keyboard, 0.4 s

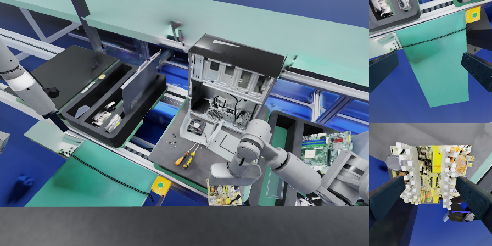R 168 734 210, 0 100 0, 100 0 0, 73. L -421 461 348, 1 100 -4, 75 -4 -66, 94. Base. Camera 788, 0 81 59, 100 0 0

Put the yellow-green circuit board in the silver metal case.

R> f17 x39
